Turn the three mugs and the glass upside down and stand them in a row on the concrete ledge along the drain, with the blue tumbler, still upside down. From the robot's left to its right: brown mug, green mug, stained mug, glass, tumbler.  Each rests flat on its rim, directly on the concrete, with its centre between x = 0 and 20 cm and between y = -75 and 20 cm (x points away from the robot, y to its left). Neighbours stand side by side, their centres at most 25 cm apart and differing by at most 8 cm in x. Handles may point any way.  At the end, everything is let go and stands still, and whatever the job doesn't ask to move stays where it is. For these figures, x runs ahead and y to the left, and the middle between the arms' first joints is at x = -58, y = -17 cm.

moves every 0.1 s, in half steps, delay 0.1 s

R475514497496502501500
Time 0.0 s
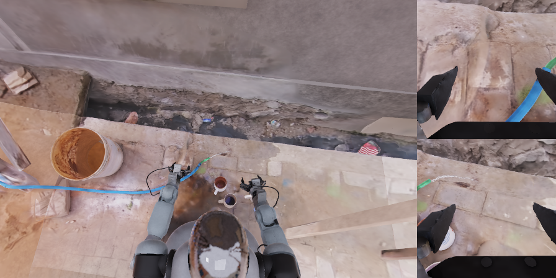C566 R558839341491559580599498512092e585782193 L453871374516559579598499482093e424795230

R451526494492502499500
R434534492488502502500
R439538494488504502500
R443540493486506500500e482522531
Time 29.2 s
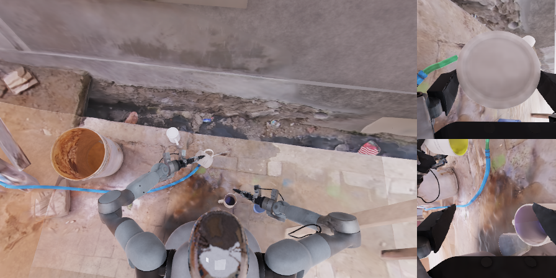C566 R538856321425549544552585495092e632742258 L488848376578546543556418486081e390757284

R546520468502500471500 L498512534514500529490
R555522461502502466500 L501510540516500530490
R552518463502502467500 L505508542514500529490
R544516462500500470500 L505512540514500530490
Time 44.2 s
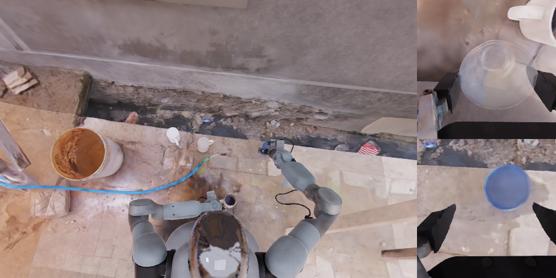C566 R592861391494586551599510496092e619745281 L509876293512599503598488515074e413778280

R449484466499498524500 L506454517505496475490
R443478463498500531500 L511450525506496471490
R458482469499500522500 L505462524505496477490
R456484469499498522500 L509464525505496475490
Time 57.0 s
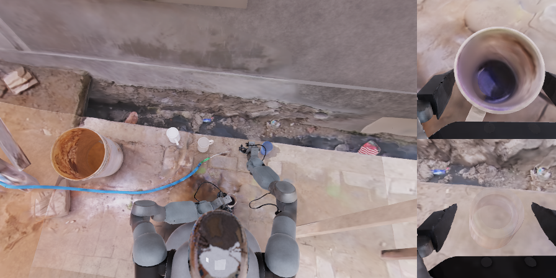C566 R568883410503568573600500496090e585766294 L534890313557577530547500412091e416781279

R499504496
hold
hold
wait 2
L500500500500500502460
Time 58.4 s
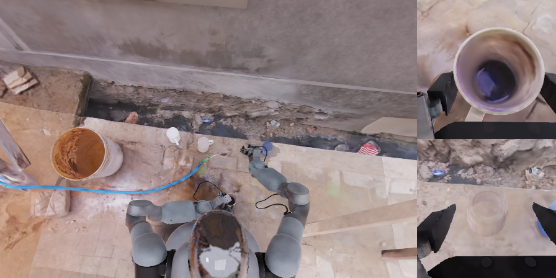C566 R570875403504568573600500494092e598760290 L534882313559575529549496413081e411778279

R472460457500496514500 L501468506490488483490
R473462449499498524500 L503460508487486475490
R485474462498500518500e541494460 L502470512492490483490
R479478458499498520500e539498457 L500472512490488483490
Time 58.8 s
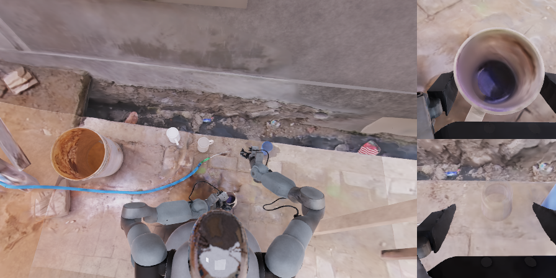C566 R566867394497568573599510495092e610755284 L533876314565570529555482418081e406777276

R471472447500500528500 L500464514485484474490
R478472440498500533500 L493464521484482472490
R472470439498500533500 L491466525485482474490
R477470442498500533500 L489468528483482474490
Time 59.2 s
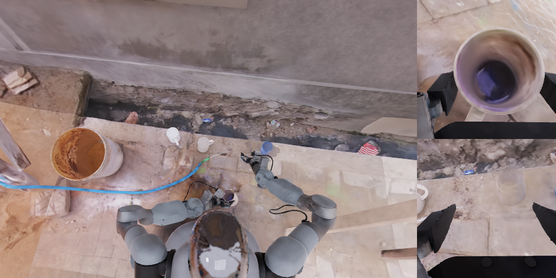C566 R561862384483567572595530495092e618753275 L533870317574561529559464428081e402777272

R473472443498498533500 L488468530482482472490e486506468
R481472448500500530500 L486470530485480474490e488508465
R479472448500500532500e526496448 L486474530485480474490
R482476450498500533500e522498449 L490472530484482472490
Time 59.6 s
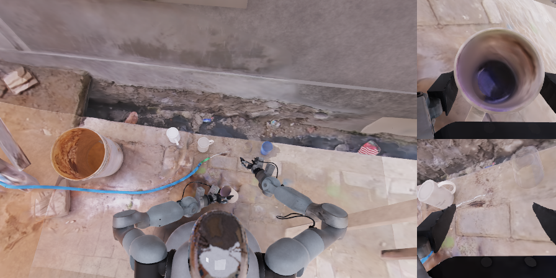C566 R556856373467561572586552495092e625750265 L531864322580550532558443442081e399777266

R484478452498502533500 L486474534485482474490
R484476454498502531500 L484476532483482474490
R484478454498500531500 L484474532483480474490
R485478458498500533500 L484474532485480474490
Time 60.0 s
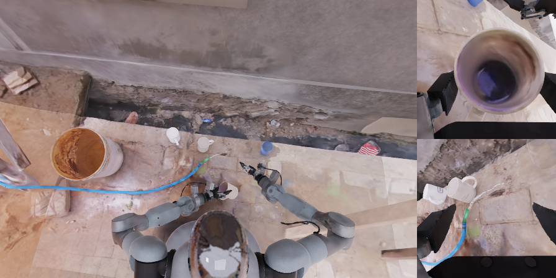C566 R552851363454553571571570494092e629749257 L528859327585538538552426458081e399779262

R487482459498500531500 L486474532484482472490
R487484461498500531500 L486476532484482472490
R489484463498500531500 L486476532485482474490
R490488467498500531500 L486476530483482474490
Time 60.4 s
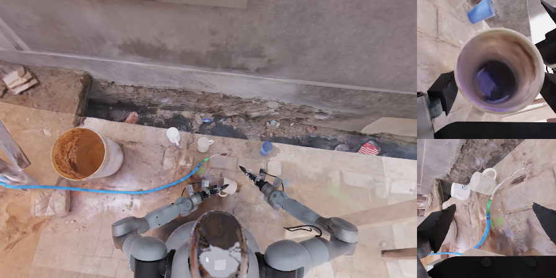C566 R548846354442541571552585493092e630749252 L525854334585526545541412474081e400781258

R490488469498502531500 L488472530482482472490
R486490471498502531500 L488472532484482472490
R482490472498500531500 L488474530485482474490
R483492478500500530500e486532484 L488474530485482474490e517516472
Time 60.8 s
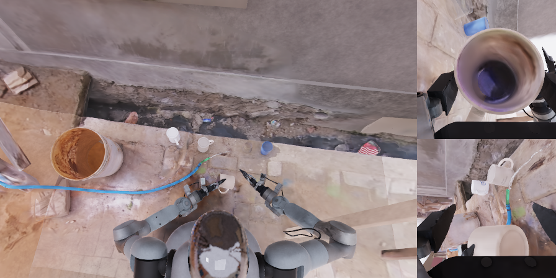C566 R544842348434527570531595492092e629752249 L522850340583516554525404491081e402783254

R484492482500502530500e482536484 L488472530484482472490e519516471
R476496485497502523500 L486470532487486477490
R472498489498500514500 L486472532492492487490
R473494493500500512500 L488472530497494490490
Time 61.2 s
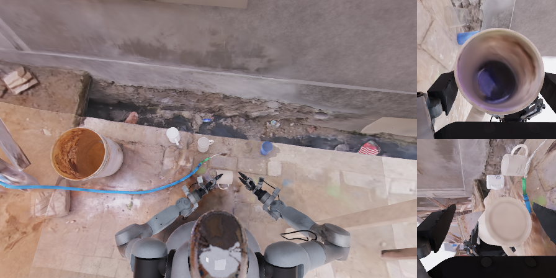C566 R539840344430515570512599491092e626758247 L519846345578510561510401504081e404785250

R477496495499500510500 L493472523497496490490
R481498496501500508500 L496474519499498492490
R486498498501500506500 L496476517499498494490
R490498497499502506500 L496480515499496494490
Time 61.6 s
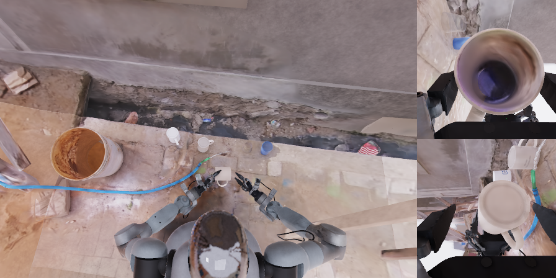C566 R534839342429510570506599491092e624761247 L517843349577508563505400507081e404785250

R490498497499502506500 L498480514499496494490
R485498496501500506500 L498480512499498494490
R488496498 L500480512499498494490
R496500499 L501484508
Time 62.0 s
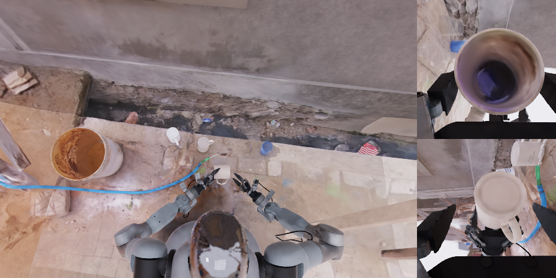C566 R532839342429508570502600491092e623762247 L515841352576507565502400508081e404785250

L503486506
L504488503
L502488504
L502488504
L504488503
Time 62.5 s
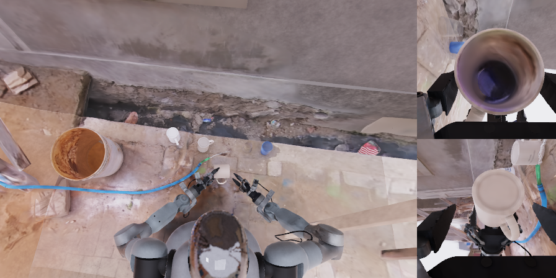C566 R531839341429508570502600491092e623763247 L515841352575507565502400509081e404785250

L502490502
L502492502
hold
hold
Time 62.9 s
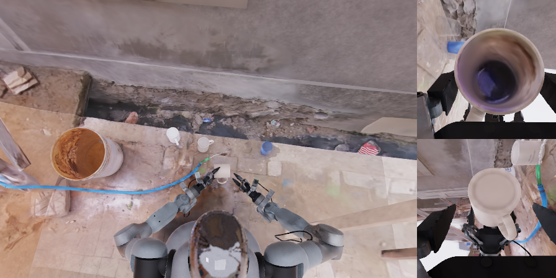C566 R531839342429508570502600491092e623763247 L516839352575506565501400508081e404785250

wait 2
R483504512
R465508525
R462504531
R472502532
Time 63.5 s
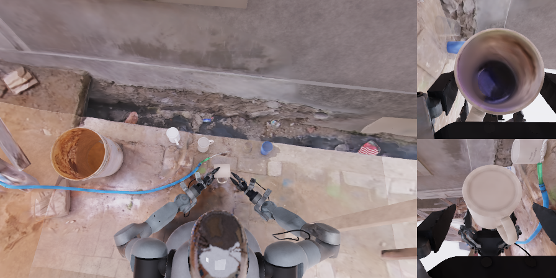C566 R527840344429507570501600491092e620765249 L516839352575506565501400508081e404785250

R481502529
R485502522
R488500518
R490502515
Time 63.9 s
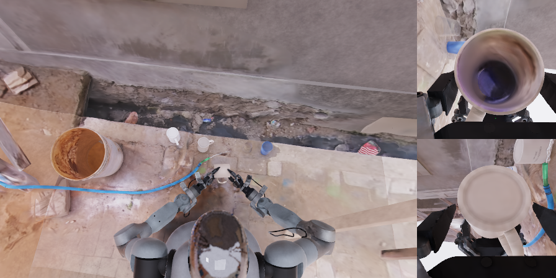C566 R522840348429507570501600491092e617768252 L516839353575506565501400508081e404785250

R492500515
R494500515
R494500515
R494502513
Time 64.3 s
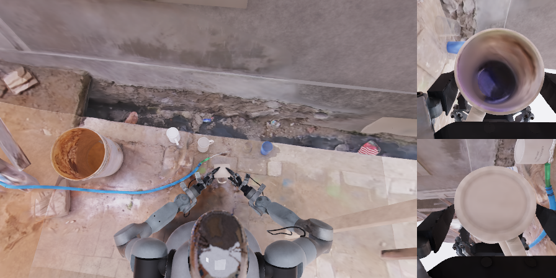C566 R520841351429507570501600491092e616769253 L516839353575506565501400508081e404785250

R497500508498500502460
R501500506498500500460
R502500504500500500460
R501500504500500500460e497504494
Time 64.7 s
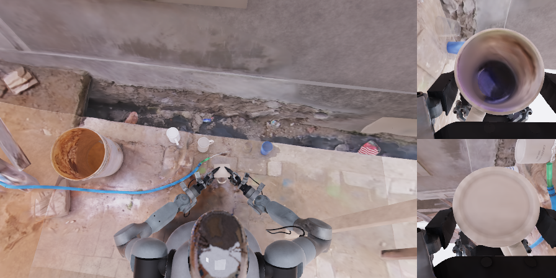C566 R519840352429507570501600490081e615770254 L515839353575506565501400508081e404785250

R502502504500500500460
R504502501500502500460
R504502501
hold
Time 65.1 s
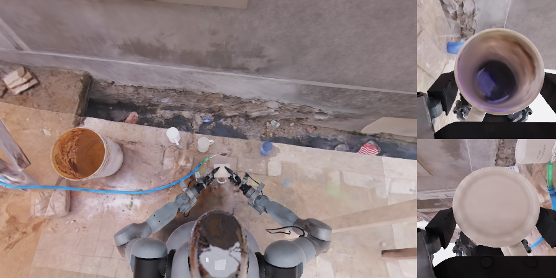C566 R519840352429507570501600491081e615770253 L515839353575506565501400508081e404785250

hold
L500502498500500500514
L500502498500500500512
R531500502 L478502499500500500510
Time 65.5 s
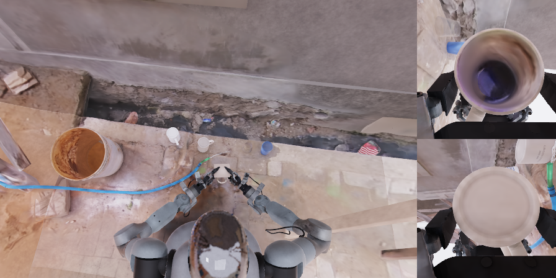C566 R519841352429507570500600490081e615770253 L515839353575505565500400508084e403785250

R559498503 L455504498
R553500505 L458508501
R528508527502498488490 L458504501
R508506545506494481490 L453502496
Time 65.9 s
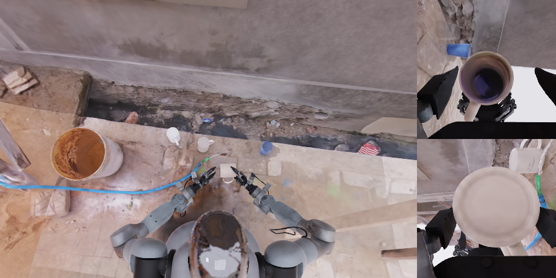C566 R529843353430510571504599489081e617768253 L509838352576505565500400507091e400783249

R504506560509494473490 L443502495
R496514561508494467490 L448496490
R489512558510492465490e490498530 L456494487
R489510560510492465490e488500530 L458494487
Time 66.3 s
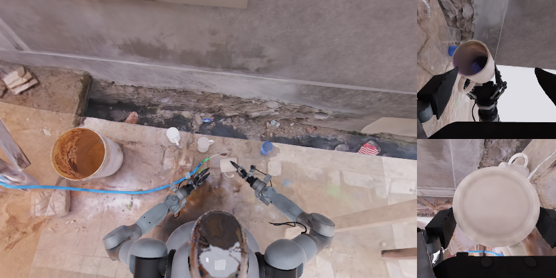C566 R530848364431523569526596494081e617766259 L500836351576505565500400507091e394779247

R494508565510496466490 L462492489
R492506566510494466490 L463494491
R488510562508492465490 L466494490e483486480
R490514562508492465490 L468496490e485488480
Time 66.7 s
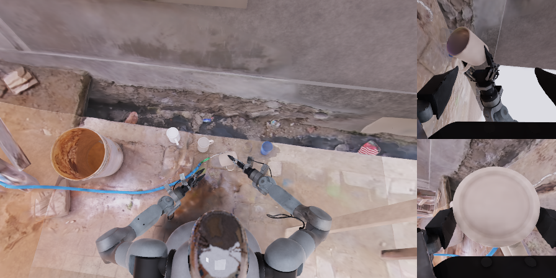C566 R531853377437538568552586500081e614766266 L493834349576505565500400507091e389775245

R490512562510492465490 L471498492
R492514562510494465490 L473500493
R491512560508494465490 L477500495
R489512558508492465490 L479500495
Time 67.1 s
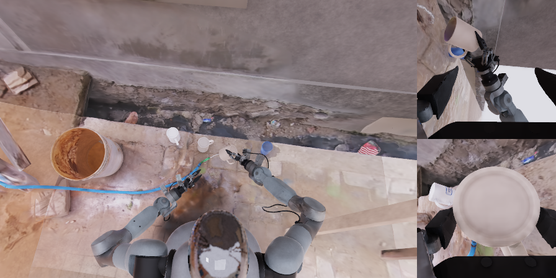C566 R531858389447551567573568506081e608765276 L488832347576505565500400507091e386772242

R489514556510492465490e461504539 L481500496
R490518552507492463490e456506538 L483502496
R492520545508494465490 L486504498
R494514547510494465490 L488506498
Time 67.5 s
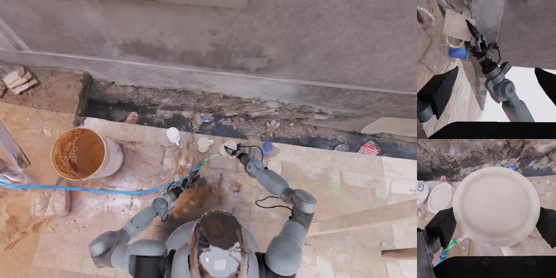C566 R531863399459561568588545513081e600765284 L485831346576505565500400507091e384770241

R493522539507494463490 L490506499
R492522535507492463490 L494506501
R492522529507492463490 L494506501
R495524527507494463490 L494506501
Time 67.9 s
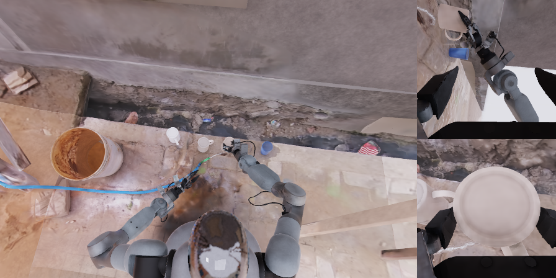C566 R531868407474567570597519518081e590765292 L484831346576505565500400507091e384770241

R495526521505494473490 L494506501
R494524517504494481490 L496506501
R500524512503498490490 L498506500
R501520508 L498504500
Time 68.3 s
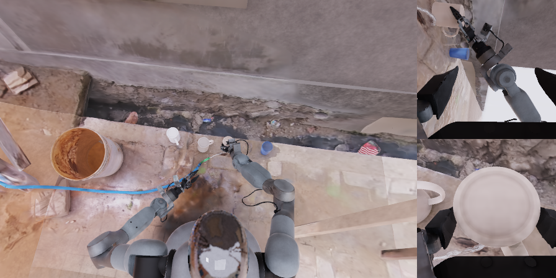C566 R531874411484568571598501521081e581766296 L484831346576505565500400508091e384770241

R496518502
R496516502
R497514504
R496512502
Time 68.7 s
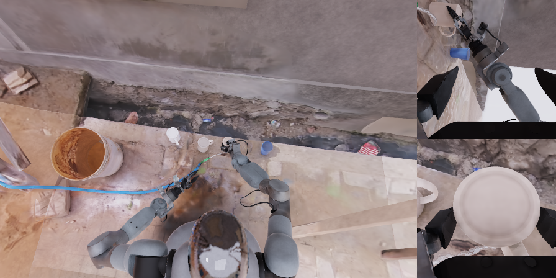C566 R531877412485568572598501520081e576768296 L484831346576505565500400508091e384770241

R496512502
R494510503
R494506501502498498514
R496500501502498498513
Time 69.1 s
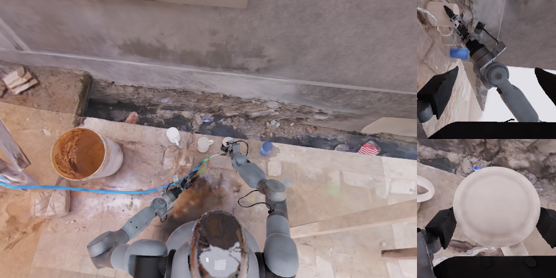C566 R531880412485568572598500520081e573769296 L484831346576505565500400508091e384770241

R494498501500498500511
R494500499500496500505
R496500499
hold
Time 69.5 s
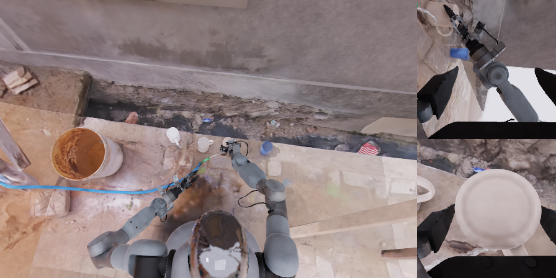C566 R531880412484568572598500521092e573769296 L484831346576505565500400508091e384770241

R496500499
R496500499
hold
hold
hold
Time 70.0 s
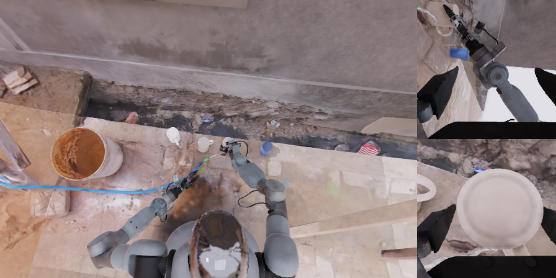C566 R530880412484568572598500522092e573769296 L484831346576505565500400508091e384770241

R502500502
R506500501
R510474487
R512450470
R503426459
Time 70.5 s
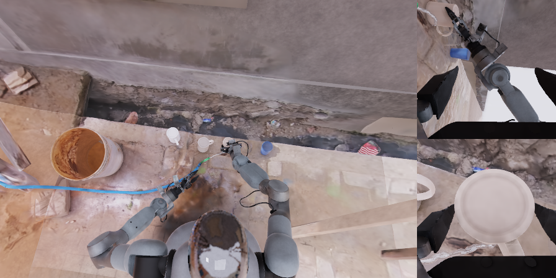C566 R533877410485568572598499521092e579767295 L484831346576505565500400508091e384770241

R490414451
R485414460
R480420470e556480477
R484442482e534490482
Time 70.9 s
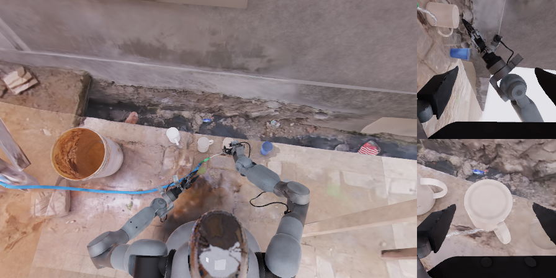C566 R534861402485568572598499522092e596760292 L484831346576505565500400508091e384770241

R489460489
R497484492
R498492500
hold
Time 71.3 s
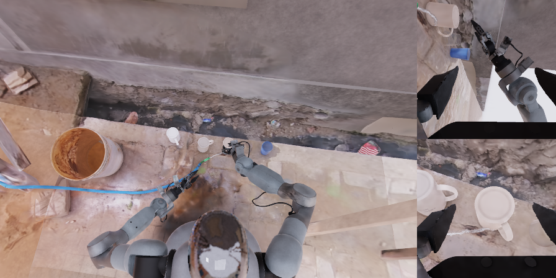C566 R532855400484568572597500522092e601759290 L484831346576505565500400508091e384770241

hold
hold
hold
hold
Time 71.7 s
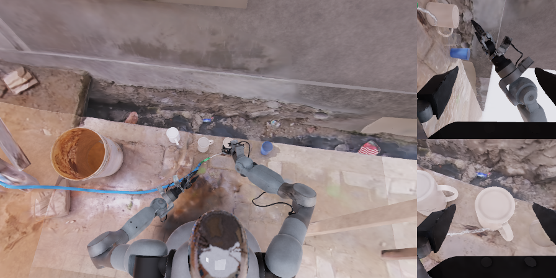C566 R532855400483568572597500522092e601759290 L484831346576505565500400508091e384770241

hold
hold
hold
hold
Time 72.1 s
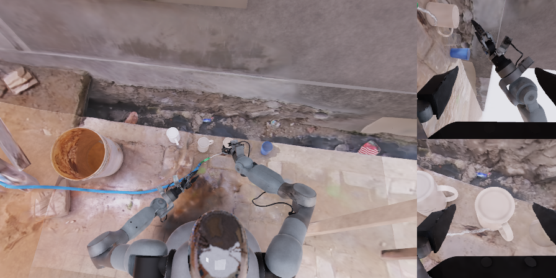C566 R532854400484568572598500522092e601759290 L484831346576505565500400508091e384770241

hold
hold
hold
hold
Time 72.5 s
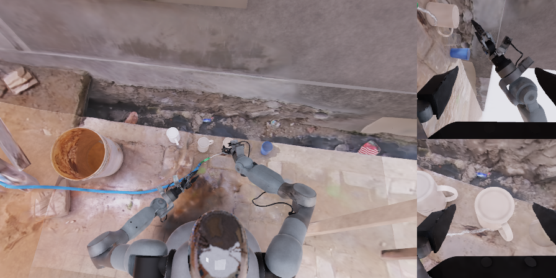C566 R532855400484568572598500522092e601759290 L484831346576505565500400508091e384770241

done
